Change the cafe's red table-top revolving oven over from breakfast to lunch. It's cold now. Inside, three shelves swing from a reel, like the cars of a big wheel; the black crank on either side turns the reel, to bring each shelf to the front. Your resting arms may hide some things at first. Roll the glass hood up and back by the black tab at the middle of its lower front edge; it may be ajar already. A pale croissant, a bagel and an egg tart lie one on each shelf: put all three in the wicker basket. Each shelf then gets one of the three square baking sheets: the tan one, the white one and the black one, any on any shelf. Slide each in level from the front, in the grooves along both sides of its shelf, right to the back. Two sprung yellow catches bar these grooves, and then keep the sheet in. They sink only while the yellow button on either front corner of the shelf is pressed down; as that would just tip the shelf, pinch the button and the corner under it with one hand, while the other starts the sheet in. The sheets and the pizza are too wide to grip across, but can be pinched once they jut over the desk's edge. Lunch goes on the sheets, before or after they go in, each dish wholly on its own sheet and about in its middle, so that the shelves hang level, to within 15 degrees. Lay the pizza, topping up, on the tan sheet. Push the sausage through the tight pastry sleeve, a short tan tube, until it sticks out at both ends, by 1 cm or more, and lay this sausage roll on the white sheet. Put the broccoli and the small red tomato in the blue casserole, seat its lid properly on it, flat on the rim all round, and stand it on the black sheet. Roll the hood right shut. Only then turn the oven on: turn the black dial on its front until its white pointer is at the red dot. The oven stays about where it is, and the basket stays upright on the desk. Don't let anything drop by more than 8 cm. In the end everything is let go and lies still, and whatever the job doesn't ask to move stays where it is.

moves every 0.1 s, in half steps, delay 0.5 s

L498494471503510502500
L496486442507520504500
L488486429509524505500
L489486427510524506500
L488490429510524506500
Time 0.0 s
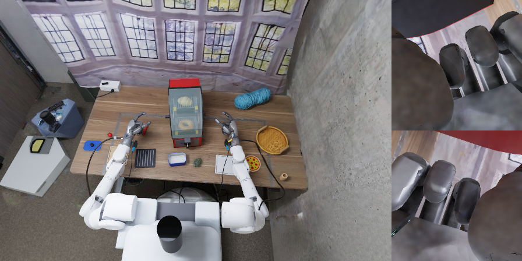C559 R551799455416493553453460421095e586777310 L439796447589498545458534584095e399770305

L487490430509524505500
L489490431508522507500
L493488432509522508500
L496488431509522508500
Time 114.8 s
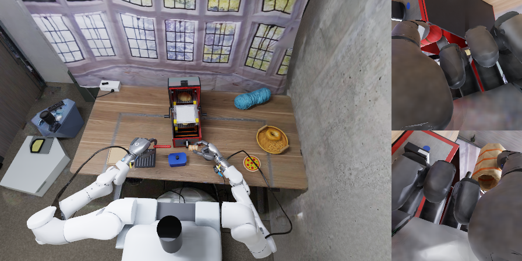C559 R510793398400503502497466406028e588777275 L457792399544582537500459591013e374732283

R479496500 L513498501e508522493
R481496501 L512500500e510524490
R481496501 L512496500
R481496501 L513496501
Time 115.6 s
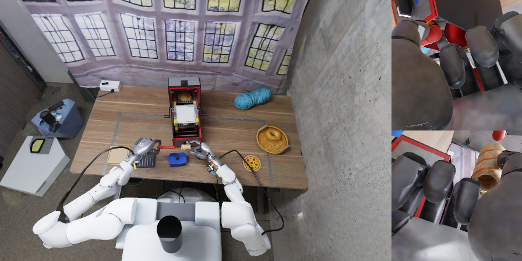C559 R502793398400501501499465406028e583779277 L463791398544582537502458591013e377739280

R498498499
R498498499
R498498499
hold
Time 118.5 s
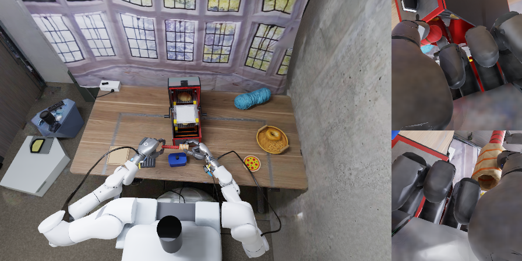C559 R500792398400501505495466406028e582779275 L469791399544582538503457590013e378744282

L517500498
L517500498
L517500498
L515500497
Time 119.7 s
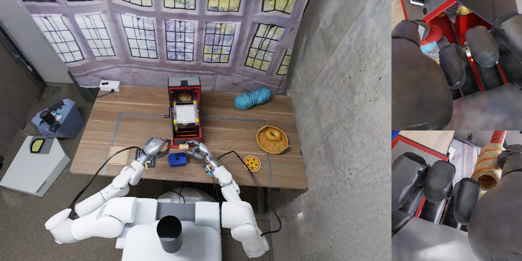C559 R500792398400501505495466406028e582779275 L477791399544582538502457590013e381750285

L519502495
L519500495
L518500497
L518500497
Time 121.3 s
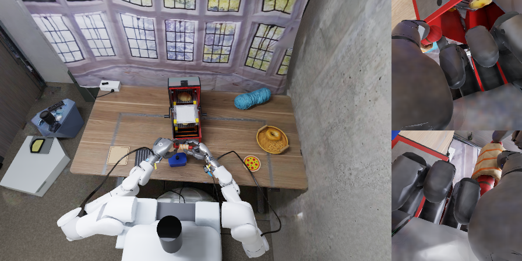C559 R500792398400501505495466406028e582779275 L487791399544582538503457590013e386759289

R500500500500500500529
R500500500500500500506
hold
hold
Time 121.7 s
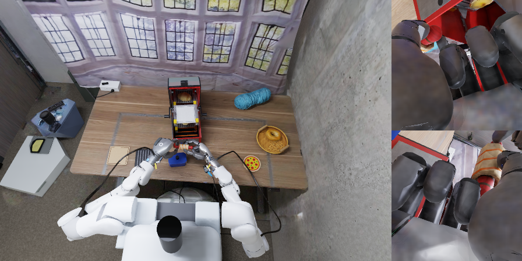C559 R500792398400501505495466406032e582779275 L488791399544582538503457590013e387759289

hold
hold
hold
hold
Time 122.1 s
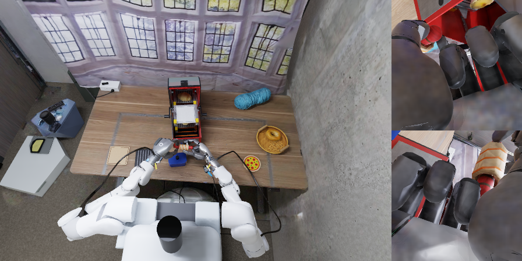C559 R500792398400501505495466406062e582779275 L488791399544582537503457590013e387759289

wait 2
R531500499 L494500499
R560500500 L489500498
R580506502 L485500498
R553508500 L489502498
R548508514493504500500 L495488513496498500491
R554506527487504506500 L499472525494496499491
R563506534487504506500 L498458536
R547502543484506507500 L506450542498498499491
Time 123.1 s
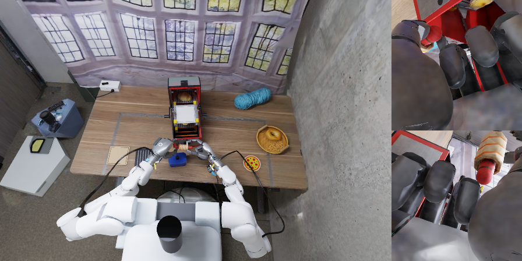C559 R508791398400501504496466406062e584778274 L486791399544582537503457590013e386758289

R531502550481508510500 L509444549493496500491
R520500553480508511500 L512432555494496499491
R514496536487504506500e508500526 L510450538
R514498536487504506496e508500526 L509454540498498499491
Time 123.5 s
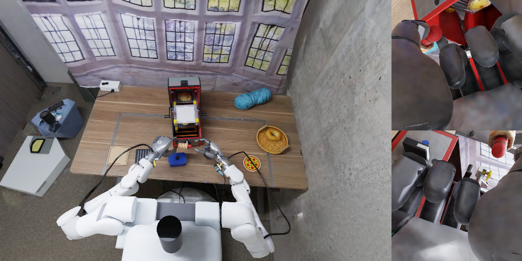C559 R518792402400498507495460409062e587777276 L486787402544583535501460592013e387759292

R516502544483506509500 L511456545493498500491
R518502552481508512500 L512442560496496500491
R514498536489506507500 L506458542
R514500536487508506500 L504470549497498498491
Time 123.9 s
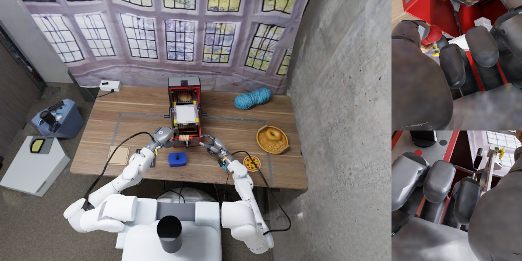C559 R523792411401492512494448415062e587778281 L488778410543584532500464593013e390762302

R518502545482510511500 L501482563491496499491
R520498553481510512500 L498474580494494499491
R515496534489506507500 L501480551
R513496533489506507496 L496494551496498500491
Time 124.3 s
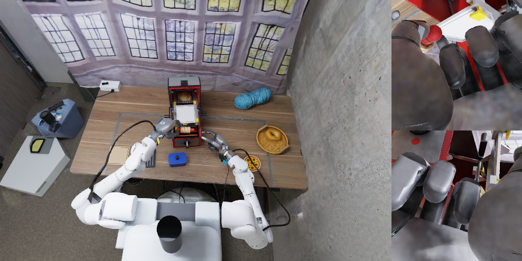C559 R526793419402488517494439421062e587778287 L490770419543586529498468595013e394764314

R517502542485508510500 L494506563491498499491
R520500553483510513500 L489504579493494500491
R514498536489508507500 L492500553
R515498539488508509500 L497510549496498500491
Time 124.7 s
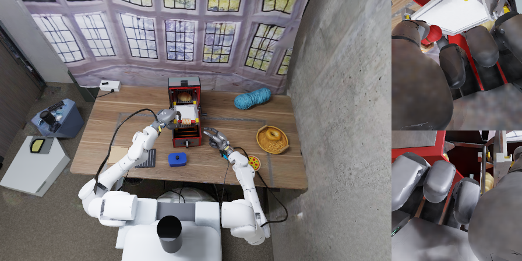C559 R529793427404483524494430429062e585779292 L490766430543587526496473596013e398763324

R519500550481512512500 L496522560493498500491
R521496551483512513500 L489522563493496500491
R520494553483512513500 L493524540
R522500554481514512500 L496528519
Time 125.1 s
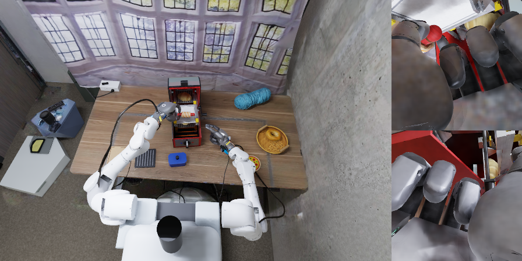C559 R531793435407480531495422437058e583780299 L489767441542588523494478597013e402762332

R519496550484512512500 L499532506
R511494529493506508500 L499524502
R509498524494506506494 L498522499
R511502525492508507494 L498520499
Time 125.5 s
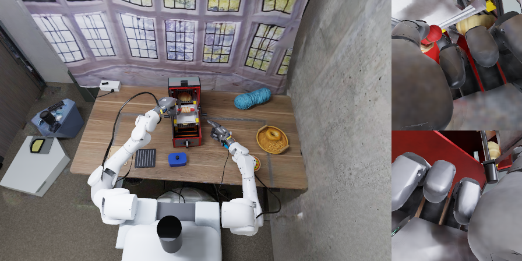C559 R535794445412477542498415448058e580780306 L489771451542588520493481598013e405761337

R509500524492506507500 L498522499
R509498521494504506500 L498518499
R509500517495504504500 L498516499
R507500516494506503500 L497516501
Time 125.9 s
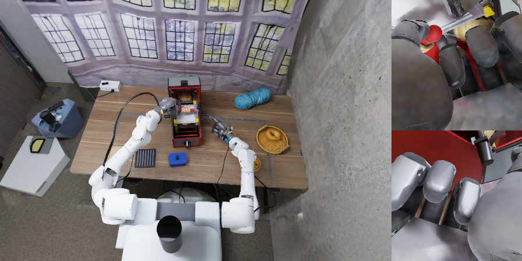C559 R537794452416475549500411455054e577780312 L489775452542588520493481598013e406761337

R505500515494504503500 L497516501
R505500515495504504500 L498516499
R507500511497504505500 L498512499
R504502505 L498510499497500501533
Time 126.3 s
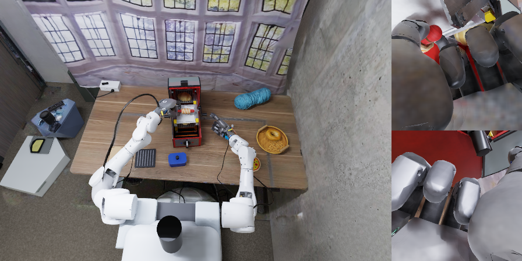C559 R539793456419475553502409459051e575779316 L489777452542588520493481598013e406762337

L498506499498500499533
L500504500498500499521
L497504501
L497504501
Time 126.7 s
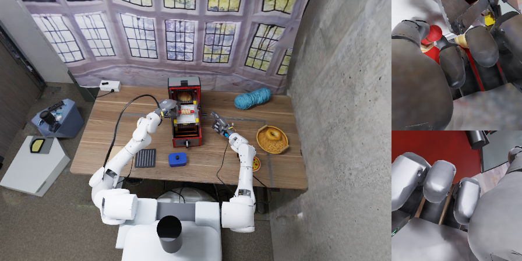C559 R540793459421474556503408462051e573779318 L489779452542588520493482598013e406762336

L497502501
hold
hold
hold
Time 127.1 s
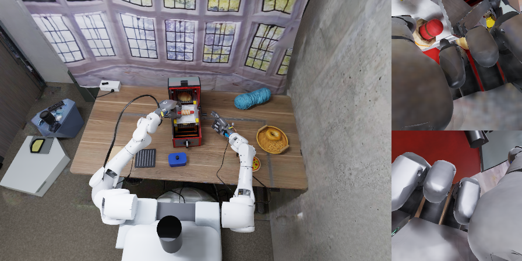C559 R540794459422474556503407462051e573779319 L489780452542589519493482598039e406762336

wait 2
L497472501
L497442501
L498416503
L500434504
L474452501
L449460496
L432456498
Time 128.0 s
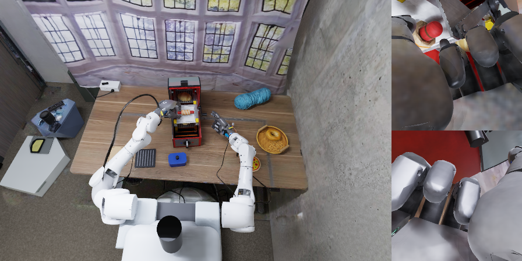C559 R540794459422474557504407462051e573779319 L488776451542589517493484598039e406761337

L460472498
L455488497507498495500
L442496492509500489500
L430502494506498490500
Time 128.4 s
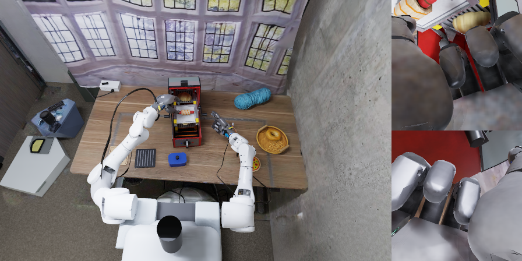C559 R540794459422474557504407462051e573779319 L483766451543589518493484598039e403758338

L448510498514498480500
L469516498520500470500
L480534495517500466500
L488536497516500468500
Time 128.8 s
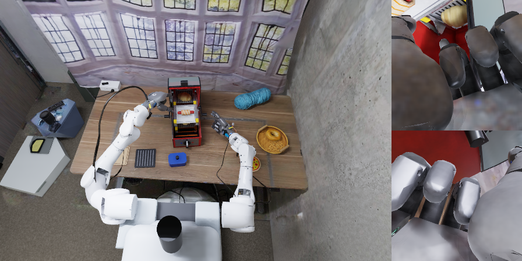C559 R540794459422474557504407462051e573779319 L474761450547586521493480598039e398758333

L493532496513500466500
L493528496509500461500
L489526496504502461500
L487524495500502461500
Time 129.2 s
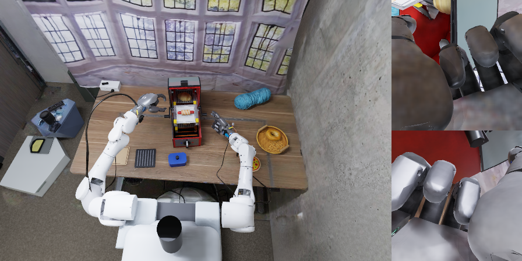C559 R540794459422474557504407462051e573779319 L467761451562572532488469594039e396762322

L486518496495504460500
L487516495492506461500
L486514496490506464500
L487508495489506463500
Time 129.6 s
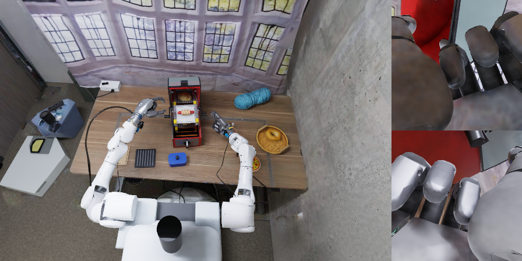C559 R540794459422474557504407462051e573779319 L466765450579550536480466592039e401769316

L485504494488506465500
L485506494488508465500
L485506494485510466500
L487506495482510467500
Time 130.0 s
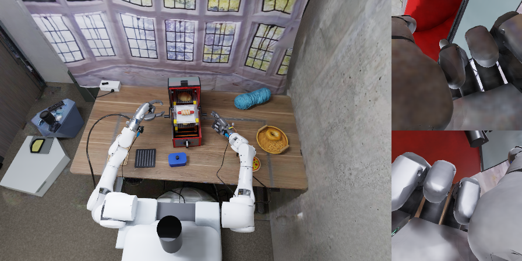C559 R540794459422474557504407462051e573779319 L463768449591527531475477594039e406773315

L487506495482508467500
L489510496481506468500
L490516494479506469500
L491518495476506470500
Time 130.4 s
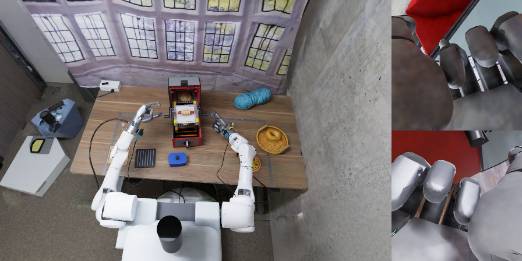C559 R540794459422474557504407462051e573779319 L460768447597505523477493597039e410775316

L493518496473504471500
L495518497472504472500
L495522497471502474500
L496524500469500478500
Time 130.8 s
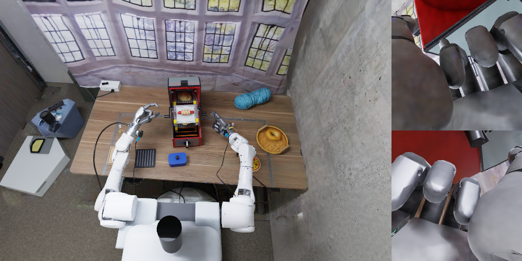C559 R540794459422474557504407462051e573779319 L457769446597483519483512598039e412776315

L499526502467498481500e485498473
L499526502466496483500
L503530502465496484505
L505532503464494486505
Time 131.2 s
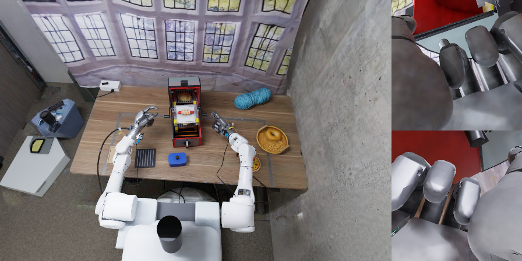C559 R540794459422474557504407462051e573779319 L455773446592467522490534593039e412777311

L503530506465490489500
L505528507467490490500
R487500499 L506526506468488488500
R473500498 L505526507466486487500
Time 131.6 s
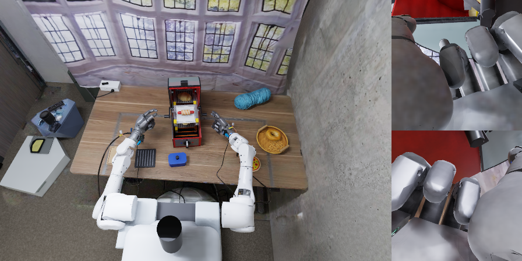C559 R540794459422474557504407462051e573779319 L455779448586461534494558581041e411777306

R465498496 L509526508466486487505
R464502495 L513524510468484488505
R468504495 L527512513475486490500
R471502495 L538506510484490491500
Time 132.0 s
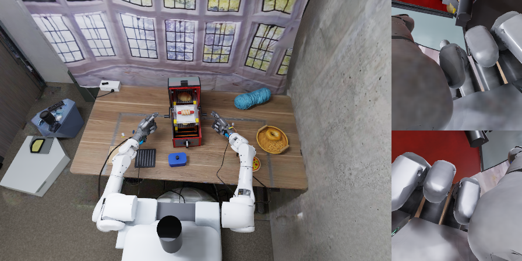C559 R540794459422474557503407463051e572779318 L454786450579465550494578563043e412778304

R477502496 L539502509490494494500
R481502496 L535500504
R486504496 L530494504
R488502497 L524494502
